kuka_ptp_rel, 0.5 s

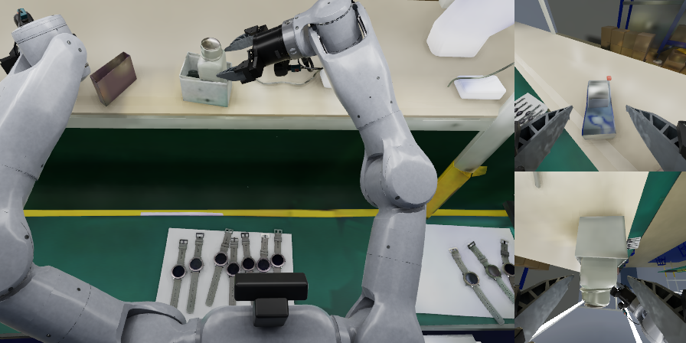R joints 25 -77 9 -37 -118 -42 -73, 546 77 622, 14 86 -49, -99 17 0, 82. L joints 111 46 -126 -74 -162 34 66, 540 463 628, 64 53 -56, 64 -77 0, 82. Camera -104 54 1165, 56 -6 -83, -3 -100 5

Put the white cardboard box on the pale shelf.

R: PTP_REL {A1 2.71, A2 2.50, A3 -6.15, A4 -0.60, A5 5.15, A6 1.64, A7 -1.42}
R: GRIP(82.6)
L: GRIP(82.3)
